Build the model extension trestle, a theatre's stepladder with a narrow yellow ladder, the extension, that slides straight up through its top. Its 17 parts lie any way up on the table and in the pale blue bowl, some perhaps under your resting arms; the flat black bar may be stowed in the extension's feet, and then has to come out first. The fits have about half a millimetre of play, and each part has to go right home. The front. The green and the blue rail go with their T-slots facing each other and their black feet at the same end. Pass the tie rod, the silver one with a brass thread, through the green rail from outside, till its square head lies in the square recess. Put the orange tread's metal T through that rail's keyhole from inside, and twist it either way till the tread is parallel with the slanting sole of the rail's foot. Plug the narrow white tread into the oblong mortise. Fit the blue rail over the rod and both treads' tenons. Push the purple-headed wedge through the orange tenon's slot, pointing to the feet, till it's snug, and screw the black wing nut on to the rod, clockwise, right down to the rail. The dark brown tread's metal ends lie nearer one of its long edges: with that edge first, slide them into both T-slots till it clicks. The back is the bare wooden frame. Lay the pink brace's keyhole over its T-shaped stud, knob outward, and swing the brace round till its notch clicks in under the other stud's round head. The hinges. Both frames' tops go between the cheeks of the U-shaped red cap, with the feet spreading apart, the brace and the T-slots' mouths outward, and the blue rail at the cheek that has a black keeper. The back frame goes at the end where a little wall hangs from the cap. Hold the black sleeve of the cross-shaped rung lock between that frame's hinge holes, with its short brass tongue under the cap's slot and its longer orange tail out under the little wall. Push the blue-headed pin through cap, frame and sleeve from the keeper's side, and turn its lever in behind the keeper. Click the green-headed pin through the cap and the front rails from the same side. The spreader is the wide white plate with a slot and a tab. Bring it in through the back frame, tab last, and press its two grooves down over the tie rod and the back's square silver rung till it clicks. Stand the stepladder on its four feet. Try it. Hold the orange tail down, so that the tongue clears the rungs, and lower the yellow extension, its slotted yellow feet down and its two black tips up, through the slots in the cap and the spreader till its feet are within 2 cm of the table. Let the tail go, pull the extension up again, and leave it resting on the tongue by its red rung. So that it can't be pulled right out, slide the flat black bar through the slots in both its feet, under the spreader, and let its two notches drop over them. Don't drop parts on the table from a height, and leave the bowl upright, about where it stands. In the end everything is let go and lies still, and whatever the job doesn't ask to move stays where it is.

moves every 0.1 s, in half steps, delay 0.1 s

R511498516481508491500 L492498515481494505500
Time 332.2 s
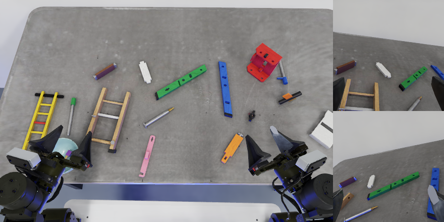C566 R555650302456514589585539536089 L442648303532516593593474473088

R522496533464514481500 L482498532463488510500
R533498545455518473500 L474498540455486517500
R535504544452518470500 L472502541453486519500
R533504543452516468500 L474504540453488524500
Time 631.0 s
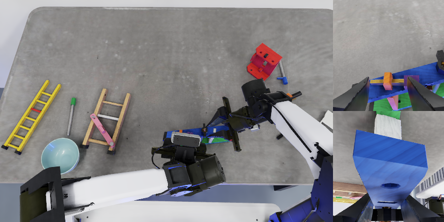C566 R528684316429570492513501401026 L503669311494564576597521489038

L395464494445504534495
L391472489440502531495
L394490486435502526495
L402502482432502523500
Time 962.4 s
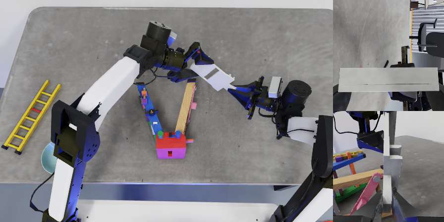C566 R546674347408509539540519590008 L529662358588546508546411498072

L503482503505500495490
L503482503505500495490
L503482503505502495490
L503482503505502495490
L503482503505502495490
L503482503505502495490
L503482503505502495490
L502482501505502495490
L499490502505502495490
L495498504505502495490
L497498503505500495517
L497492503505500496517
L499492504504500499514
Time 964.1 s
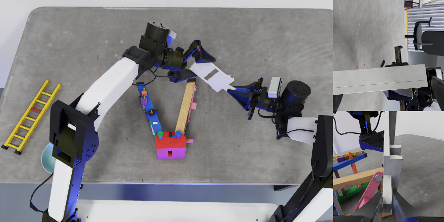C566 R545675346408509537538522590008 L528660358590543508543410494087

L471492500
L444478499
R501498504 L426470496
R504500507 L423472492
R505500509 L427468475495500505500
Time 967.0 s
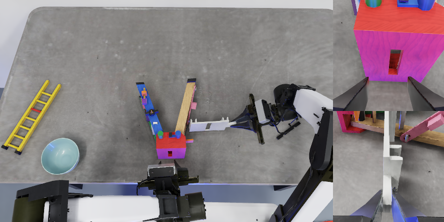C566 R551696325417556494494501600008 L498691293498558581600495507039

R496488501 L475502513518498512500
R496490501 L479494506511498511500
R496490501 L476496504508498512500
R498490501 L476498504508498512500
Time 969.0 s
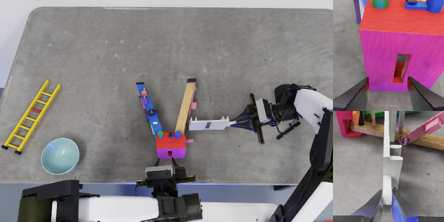C566 R551695324416554495495502600008 L498692295498554584600494507039

L478498502508500512500
L476498503506498513500
L474498503506498513500
L476498503506498513500
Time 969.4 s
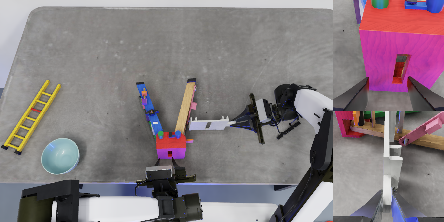C566 R551695324416554495495502600008 L498692295498554584600494507039

R497496503501498496494 L472496506508504514500
R490494503500498492494 L467494507509508518500
R492496500500498492494 L471492508509506518500
R498504501500498494494 L475494507509502516500
R487508499 L474498505508500514500
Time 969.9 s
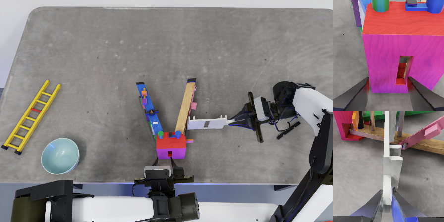C566 R549693325417556494494502600008 L497691295500553585600497502039

R471508500 L474498505508498512500
R460508499 L474496505508498512500
R457506502 L474496505506498513500
R457506502 L474496505506498513500
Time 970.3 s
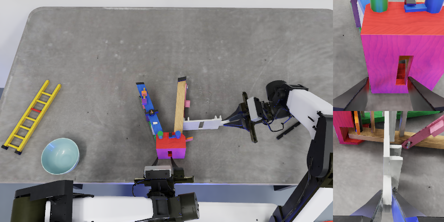C566 R542694325418557493493502600008 L497691295500553585600497502039

R457504504 L474498503506498513500
R461504502 L476498503506498513500
R466502503 L476498503506498513500
R474504503 L476498503506498513500
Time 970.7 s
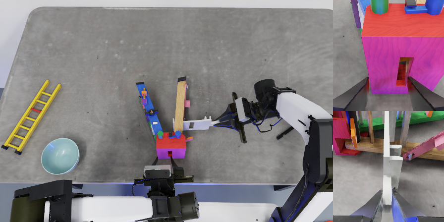C566 R535694324418557493493503600008 L497691295500553585600497502039

R485502504 L476498503506498513500
R487502504 L476498503508498512500
R486502502 L482500501507498509500
R482502503 L484500502504498507500
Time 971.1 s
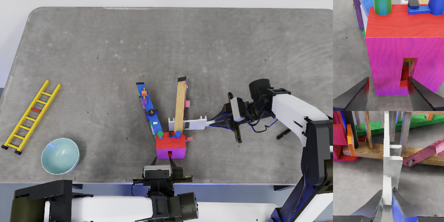C566 R532694324418557493494503600008 L495691296499552585600499502039

R482504503 L484500502504498507500
R482504503 L484500500504498507500
R488502503 L484500500504498507500
R495502504 L484500502505500509500
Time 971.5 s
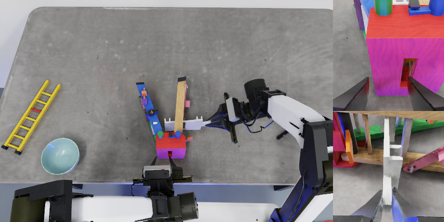C566 R530694324418557493494503600008 L496691296499552585600499503039

R499502504 L486500502505500509500
R499504502 L484500500504498507500
R499504502 L484500500504498507500
R499504502 L484500502504498507500
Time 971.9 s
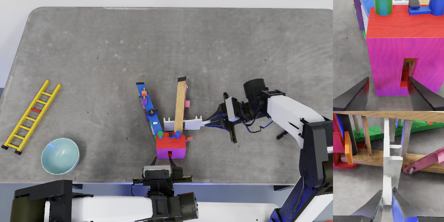C566 R530694324418557493494503600008 L496691296499552585600499502039

R499502502 L486500502504500507500
R499502502 L486500502505500509500
L485500500505498509500
R501504502 L484500500504498507500
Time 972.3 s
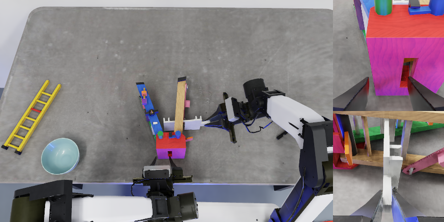C566 R530694324418557493494503600008 L496691296499552585600499502039

R501504502 L484498502504498507500
L486498502504500507500
L486498502504500507500
L486498502504500507500
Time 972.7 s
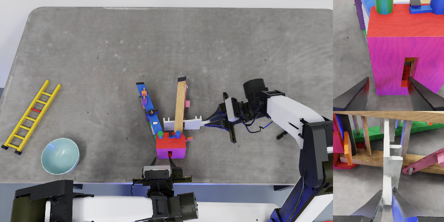C566 R529694325418557494494502600008 L495691296499552585600499502039

L485500500504498507500
L485500500504498507500
L484498502504498507500
L486498502504500507500
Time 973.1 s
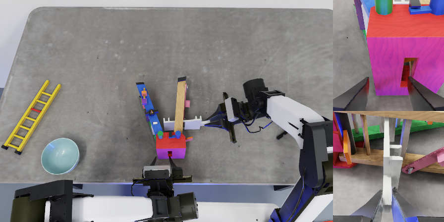C566 R530694325418557494494502600008 L495691296498552585600499503039

L486498502504500507500
L486498502504498507500
L485500500505498509500
L485500500505498509500
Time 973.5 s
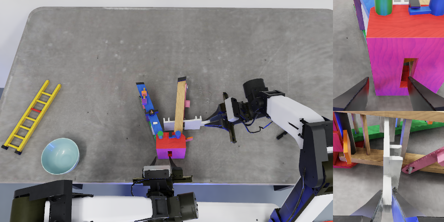C566 R530694325418557494494502600008 L495691296498552585600499503039

L486498502504500507500
L487496504504500507500
L486498502504500507500
L486500502504498507500
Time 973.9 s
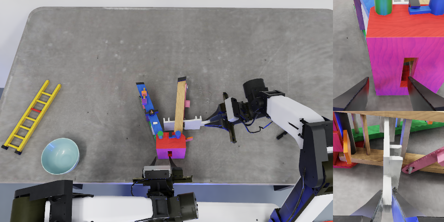C566 R530695325418557494494502600008 L495691296499552585600499502039

L486500502504498507500
L484504511504498507500
L486508518504498507500
L486510516504500507500
L485510513502500508500
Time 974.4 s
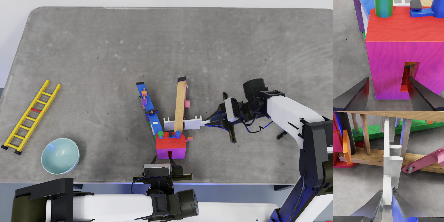C566 R530695325418557494494502600008 L495692298498551586600499503039

L485510513502500508500
L487512514502500508500
L488512510502500508500
L486512510502500508500
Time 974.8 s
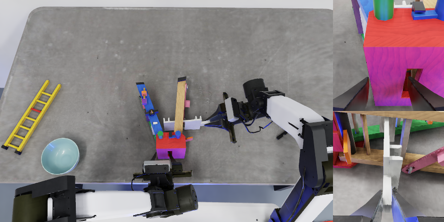C566 R530695325418557494494502600008 L496693300499551586600498503039

L484512511500500508500
L486512510500500508500
L487510504500500508500
L485508500500498508500
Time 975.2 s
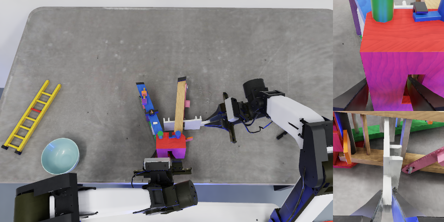C566 R530695325418557494494502600008 L496694302499551586600498502039

L485506500500498508461
L485506500502498508461
L487504499502498506467
L487504499502498506467
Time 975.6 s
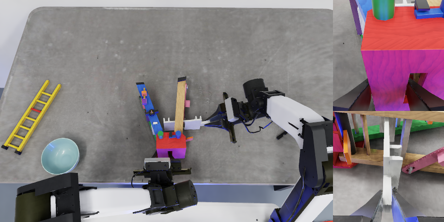C566 R530695325418557494494502600008 L495694302498551586600500502033

L487504499502498506467
L487504499
L487504499
L487504499
L487504499
L487504499
L490502501
L490502501
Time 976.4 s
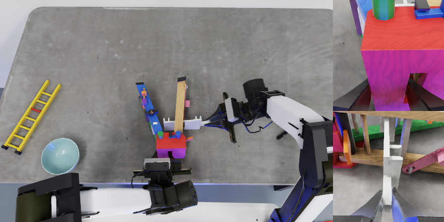C566 R530695325418557494494502600008 L495694302498550586600499503033

L490502501
L490502501
L490502501
L490502501
L490502501
L490502501
L492502500
L494502500
L494502502
L494502502
L496502501
L496502501
L496502501
L496502501
L494502502
L496502501
L496502501
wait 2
R499500504
R496500507502498499494
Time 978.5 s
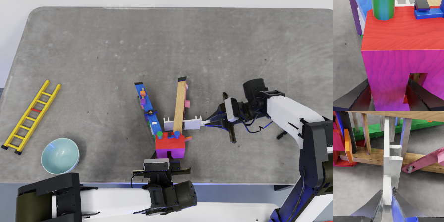C566 R530695325418557494494502600008 L494694302497550587600500503033

R490498509
R487498506502496501494
R482498503
R478498502
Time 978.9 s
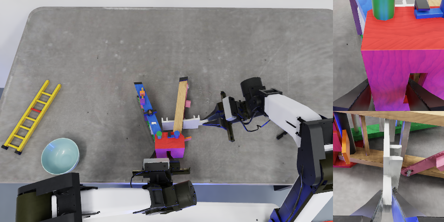C566 R527695326418557492491501600008 L494694302497550587600501503033

R477496500
R482498501
R485498500
R484498500
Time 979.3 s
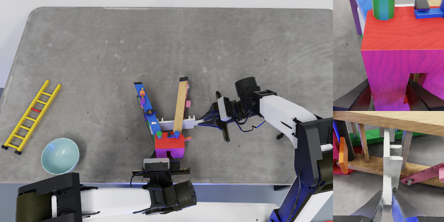C566 R524695325418557492491501600008 L494694302497550587600501503033

R485498500
R484498500
R490498501
R496498501
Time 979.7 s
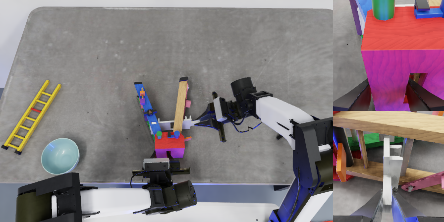C566 R521695325418557492491501600008 L494694302497550587600501503033

hold
hold
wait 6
R494500502
R488500501
